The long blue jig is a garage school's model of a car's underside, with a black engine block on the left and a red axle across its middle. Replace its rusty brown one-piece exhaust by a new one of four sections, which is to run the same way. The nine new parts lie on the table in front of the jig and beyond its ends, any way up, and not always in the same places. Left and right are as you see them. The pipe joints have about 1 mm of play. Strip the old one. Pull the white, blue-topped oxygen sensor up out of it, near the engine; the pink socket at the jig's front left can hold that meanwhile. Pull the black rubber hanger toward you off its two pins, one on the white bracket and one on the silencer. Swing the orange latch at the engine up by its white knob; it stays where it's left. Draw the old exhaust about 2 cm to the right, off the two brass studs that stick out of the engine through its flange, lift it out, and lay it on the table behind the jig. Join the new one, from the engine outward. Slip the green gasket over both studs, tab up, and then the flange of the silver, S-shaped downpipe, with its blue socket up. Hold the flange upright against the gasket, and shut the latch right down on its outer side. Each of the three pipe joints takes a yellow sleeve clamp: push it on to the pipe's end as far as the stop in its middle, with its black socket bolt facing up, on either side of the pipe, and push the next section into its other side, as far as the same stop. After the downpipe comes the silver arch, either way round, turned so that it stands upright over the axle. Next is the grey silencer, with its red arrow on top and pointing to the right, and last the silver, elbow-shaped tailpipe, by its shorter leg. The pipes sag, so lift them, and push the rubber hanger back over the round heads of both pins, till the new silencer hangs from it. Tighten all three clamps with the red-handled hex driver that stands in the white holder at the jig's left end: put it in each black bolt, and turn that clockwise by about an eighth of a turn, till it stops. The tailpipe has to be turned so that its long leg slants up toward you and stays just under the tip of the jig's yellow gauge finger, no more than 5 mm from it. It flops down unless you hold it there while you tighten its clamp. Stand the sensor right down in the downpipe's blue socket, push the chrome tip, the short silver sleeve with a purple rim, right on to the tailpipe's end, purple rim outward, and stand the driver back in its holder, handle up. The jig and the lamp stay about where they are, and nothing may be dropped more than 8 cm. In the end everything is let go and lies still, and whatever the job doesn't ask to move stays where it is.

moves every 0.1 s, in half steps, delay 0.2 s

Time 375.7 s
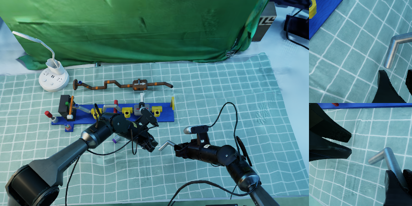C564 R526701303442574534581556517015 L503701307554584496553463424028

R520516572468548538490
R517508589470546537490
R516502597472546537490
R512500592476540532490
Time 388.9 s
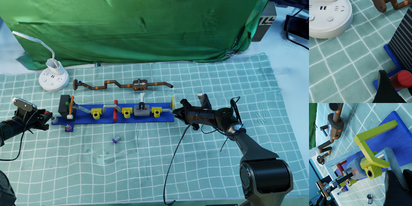C564 R525706338435566538544573447015 L394705339532570564590499456028

R492498496 L504500499500502500495
R492498496
R492498496
R492498496
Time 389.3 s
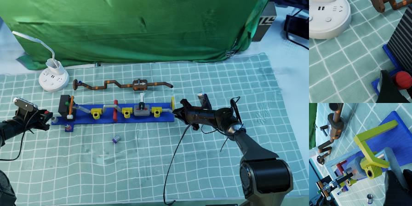C564 R525706338435566538544573447015 L395705339532570563590499456023

R492498496
R492498496 L502500499500500500484
R492498496 L502500499500500500484
R492498496 L502500499500500500491
R492498496 L502500499500500500491
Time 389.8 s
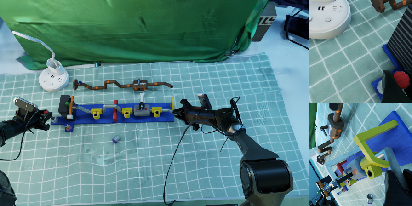C564 R525706338435566538544573447015 L395705339532570563590499456017

R492498496 L502500499500500500491
R492498496
R492498496
R492498496
R492498496
R492498496
R492498496
R492498496
R492498496
R492498496
R492498496
R492498496
R492498496
R492498496
R492498496 L500496500
R492498496 L500492500
R492498496 L500484500
R492498496 L500474500
R492498496 L502462499
R492498496 L502454499
R492498496 L508448494
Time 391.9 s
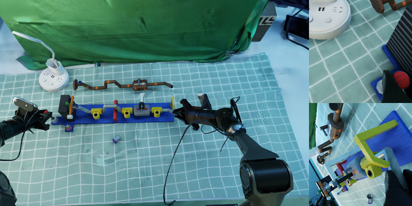C564 R525706338435566538544573447014 L395703338532571563590499456017

R492498496 L515444490501502502490
R492498496 L530438483502502503490
R492498496 L538430480505502506490
R492498496 L553422474505502506490
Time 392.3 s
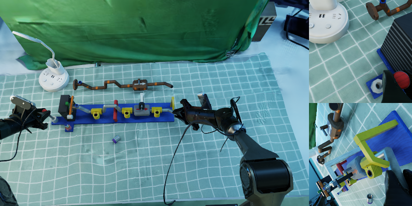C564 R525706338435566538544573447014 L398695337531571563590500456017

R492498496 L565418468503502508490
R492498496 L585410464503504508490
R492498496 L596404463503506508490
R492498496 L610402465503508505490
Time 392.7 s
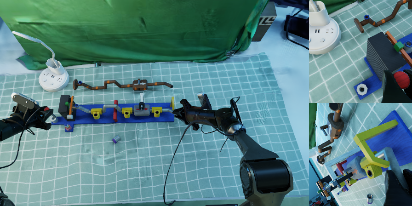C564 R525706338435566538544573447014 L409682332529570565588506454017

R492498496 L618400469504508502490
R492500496 L627406475503508500490
R492498496 L632414482500508497490
R493498497 L637434492495506494490
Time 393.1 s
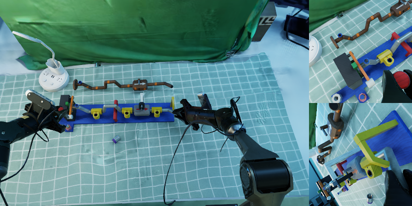C564 R525706338435566538544573447014 L430667326533571562584507447017

R492498496 L642448502493502493490
R492498496 L647474515487496492490
R493498497 L649496529484490494490
R493498497 L645520544483484497490
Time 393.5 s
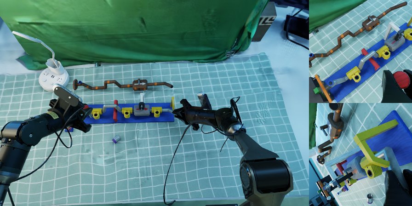C564 R525706338435566537544573447014 L456659324539573556581502442017

R492500496 L643534552484478499490
R492498496 L631548559487474499490
R493498497 L620556561492472499490
R493498497 L603558561497472500490
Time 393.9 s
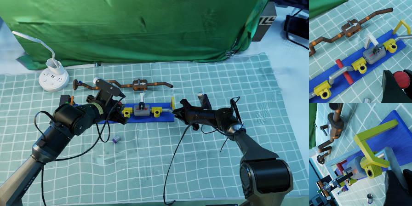C564 R525706338435566537544573447014 L481666330534579551586496449017

R493498497 L592556560500472500490
R493498497 L577550556502474499490
R493498497 L566544551503478498490
R493498497 L549534544505482497490
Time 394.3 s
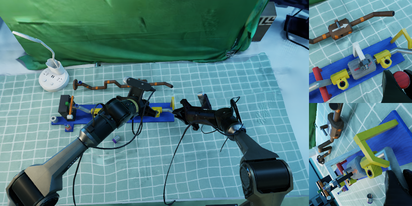C564 R525706338435566537544573447014 L497678338526582551592495462017

R493498497 L538528539506486498490
R493498497 L529518533506488498490
R493498497 L522512531506492498490
R493498497 L517510524505494497490
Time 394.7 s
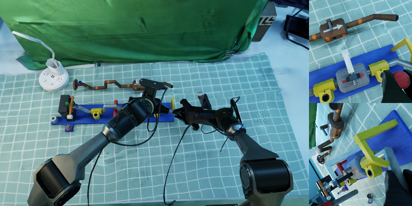C564 R525706338435566537544573447014 L504686342521582553595496469017

R493498497 L514510522505494497490
R493498497 L513512518506496498490
R493498497 L512514516506498498490
R493498497 L510510515508498497490
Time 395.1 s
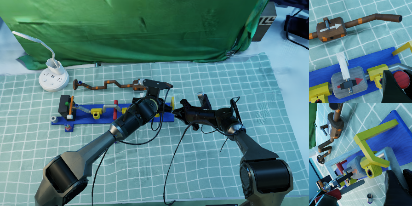C564 R525706338435566537544573447014 L505690344519582554596496473017

R493498497 L508508511506500495490
R493498497 L508502511505500497490
R493498497 L508496511
R493498497 L507492513505500497490
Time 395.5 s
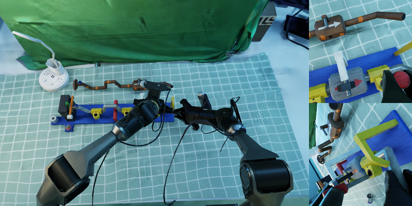C564 R525706338435566537544573447014 L506692344518582554596496473017

R493498497 L507492513505500497490
R493498497 L507492513505500497490
R493500497 L505492511
R493498497 L503492508
R493498497 L500494507
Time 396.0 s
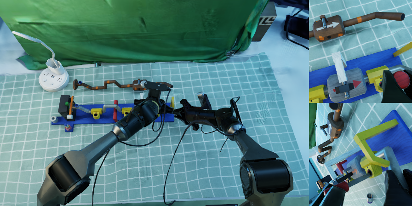C564 R525706338435566537544573447014 L507692345519581555596495473017

R493498497 L500496503
R493500497
R493500497
R493498497
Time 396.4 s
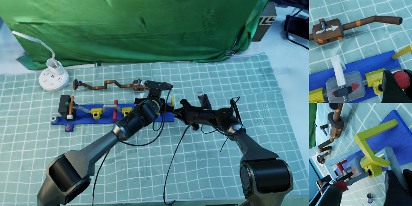C564 R525706338435566537544573447014 L507691346520580556596495473017

R493500497
R493498497 L498500501
R493498497
R493500497 L497500502498500501490
R493498497 L497502502497500502490
R493498497
R493500497 L499506498494500505490
R493500497 L499508498494500505490
R493500497 L498508497492502506490
R493498497 L498506497494502505490
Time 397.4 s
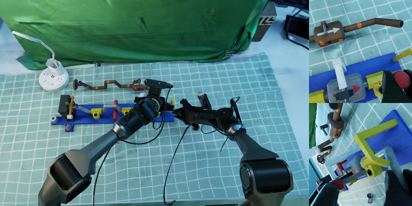C564 R525706338435566537544573447014 L507691347519581555596495474017

R493498497 L499506498494502505490
R493500497 L500504497495500503490
R493500497 L500504497495500503490
R493498497 L499504496495500503490
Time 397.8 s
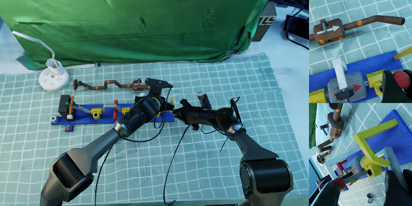C564 R525706338435566537544573447014 L507692347518583553596496473017

R493498497 L499504496
R493500497 L500504497
R493500497
R493498497
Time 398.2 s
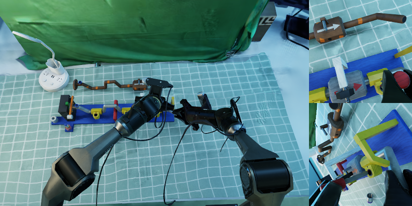C564 R525706338435566537544573447014 L507692346517584552596497473017

R493498497
R493498497
R493500497
R493500497
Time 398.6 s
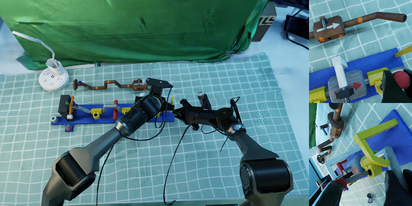C564 R525706338435566537544573447014 L507692346517584551596497473017

R493500497
R493498497
R493500497
R493500497
R494498499
R493498497
R493500497 L502500499
R493500497 L503500498498502501490
R493500497
R494498499
R494500499
R493500497
R494500499
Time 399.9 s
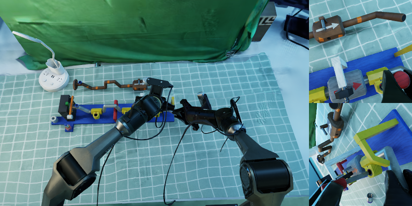C564 R524706338435566537544573447014 L507692346517585551596498473017

R494500499
R494500499
R494500499
R494500499
R494498499
R494500499
R494500499
R494500499
R494500499
R494500499 L500498500502502499490
R494500499
R494500499
R494500499
R494500499 L501494502
R494500499 L501494502
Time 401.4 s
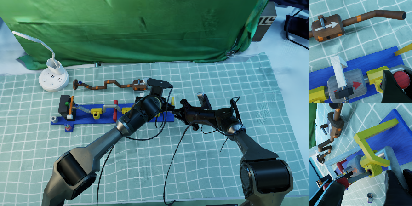C564 R524706338435566537544573447014 L507693346517585550596498472017

R494500499 L500494500
R496500498 L498494501
R494500499 L498496501
R494498499
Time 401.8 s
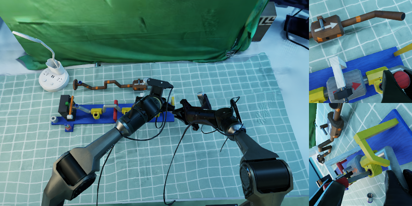C564 R524706338435566537544573447014 L508693346517584551596498471017

R494500499
R494500499
R494500499
R494500499
R494500499 L500500500
R496500498
R494500499 L500504500
R494500499 L498506501
R496500498 L498508501
R496500498 L497506500
R494500499 L497506500
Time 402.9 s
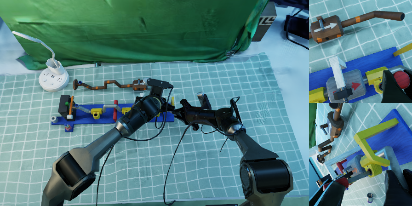C564 R524706338435566537544573447014 L508693346518584551596497471017

R494500499 L498504501
R494500499 L498504501
R496500498
R494500499
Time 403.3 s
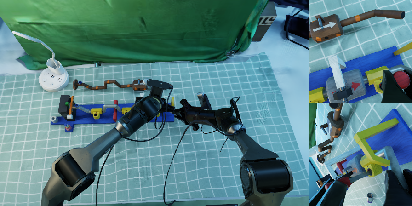C564 R524706338435566537544573447014 L508694346518584551596497471017

R494500499
R496500498
R494500499
R494500499
R494500499
R494500499
R494500499
R496500498
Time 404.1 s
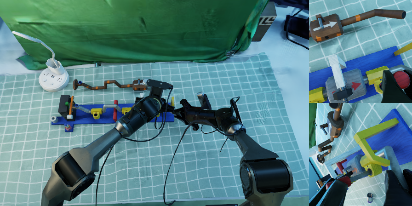C564 R524706338435566537544573447014 L507694346518584551596497471017

R496500498
R494500499
R494500499
R494500499
R496500498 L500502500
R496500498
R494500499 L499506498
R494500499 L499508498
R494500499 L499508498
R496500498 L499504498
R496500498
R494500499
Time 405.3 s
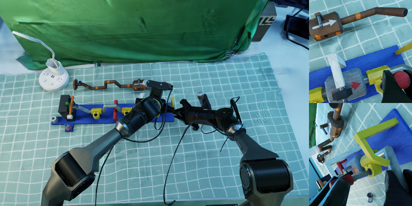C564 R524706338435566537544573447014 L507695346518584551596497471017

R494500499
R496500498
R496500498
R496500498
hold
R496500498
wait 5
L500500500500506500490
L500500500500510497490
L500500500499522496490
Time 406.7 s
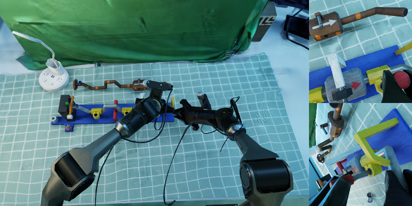C564 R524706338435566537544573447014 L507695345518584551596497471017

L503500500498530494490
L503498500499540491490
L503498500499544491490
L504500499499546491490
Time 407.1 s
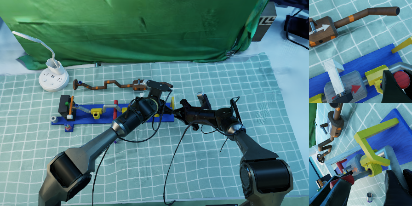C564 R524706338435566537544573447014 L508695345527584548590495457017

L504498499499548491490
L503500498499548491490
L503500498500550493490
L504500495501550492490
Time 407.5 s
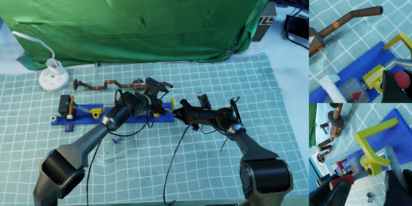C564 R524706338435566537544573447014 L508695345543582537576489436017

L504500495501552492490
L505500497500552493490
L505500497500552493490
L504500495500546493490
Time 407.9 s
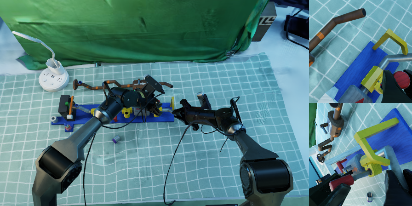C564 R524705338434566537544573447014 L509695345555580524557485419017

L502500496503540493490
L502500496501532494490
L502500496502524496490
L502500499500516497490
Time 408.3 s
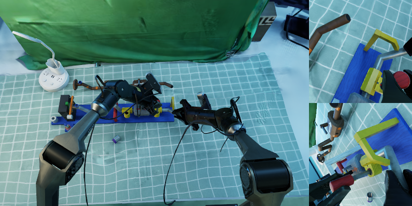C564 R524705338434566537544573447014 L509695345562578511538483409017

L502500499500510497490
L501498502500506497490
hold
hold
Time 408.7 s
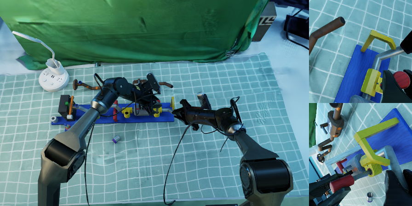C564 R524705338434566537544573447014 L509695345563577509535483408017

hold
hold
hold
hold
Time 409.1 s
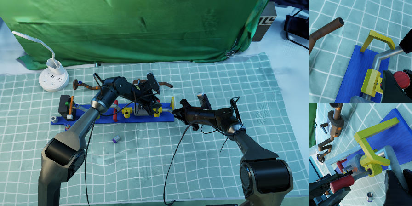C564 R524705338434566537544573447014 L509695345563577508532483407017

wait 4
L502500499500504500490
L502500499499508498490
L502500499500510497490
L502500499500512497490
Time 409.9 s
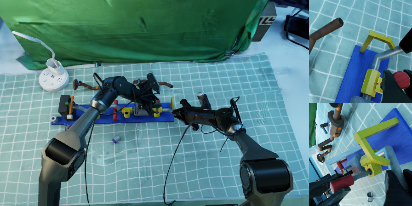C564 R524705338434566537544573447014 L509695345564577506531482407017

L502500499500508500490
hold
hold
hold
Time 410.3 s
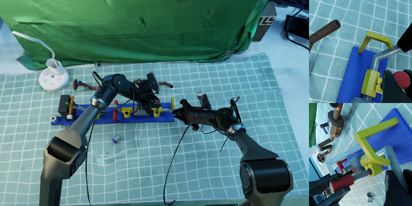C564 R524705338434566537544573447014 L509695345565576503526481405017

L500500500501494502490
L503500500501488502490
L500500503501476504490
L500500503502466506490
L501500504502464506490
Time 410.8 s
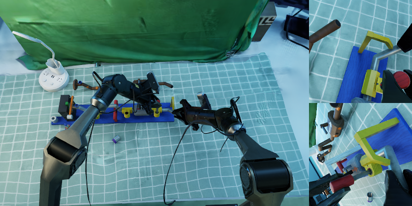C564 R524705338434566537544573447014 L509695345564577506530482406017

L500500503502470506490
L500500503500480503490
L500500503501488502490
L500500503500492500490
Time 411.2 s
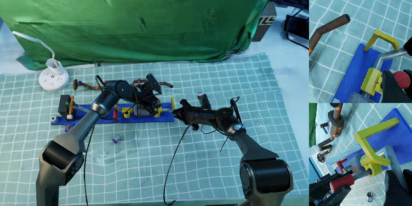C564 R524705338434566537544573447014 L509695345560579516544484412017

hold
hold
hold
hold
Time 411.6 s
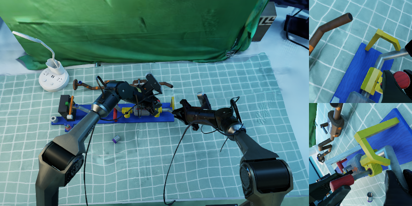C564 R524705338434566537544573447014 L509695345559579516546484413017

hold
hold
hold
hold
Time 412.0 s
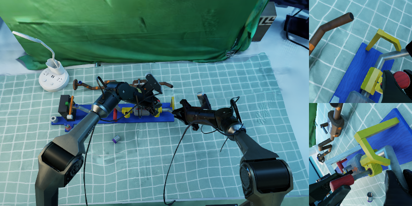C564 R524705338434566537544573447014 L509695345559579517547484413017

L500498500
hold
L498498501500502500490
L498496501
L500492503
L498488504
L498486504
L498486504
L498482504
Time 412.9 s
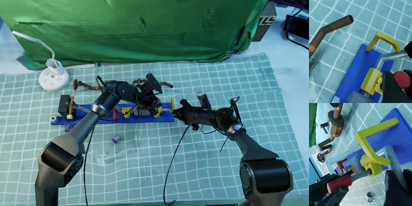C564 R524705338434566537544573448014 L509693346559578518546485413017

L498482501494500502490
L499486498492502503490
L499492496492502503490
L498502494492502503490
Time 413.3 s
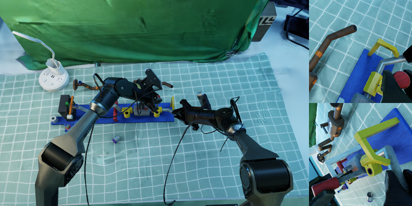C564 R524705338434566537544573448014 L509687347559578520547486413017

L498510494493500500490
L498514494493500500490
L499514496494500502490
L501510494494502502490
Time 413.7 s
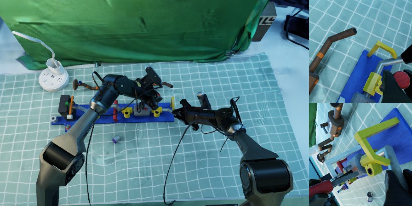C564 R524705338434566537544573448014 L509687347559578519547486413017

L501510494494502499490
L501510494
L501506494
L502506496
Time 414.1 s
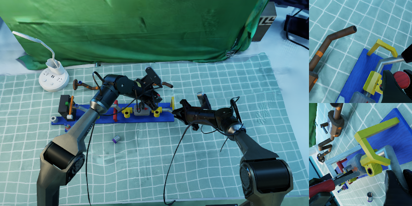C564 R524705338434566537544573448014 L509688347559579518547485413017

L500504497
L500504497
hold
hold
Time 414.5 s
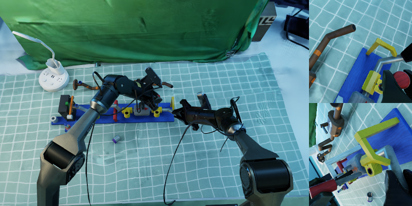C564 R524705338434566537544573448014 L509688347559579517547484413017

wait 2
R500500500 L495496494501498502490
R501500502 L491494484
R505500504 L474486467503494500490
R511500505502502499490 L461474456506492498490
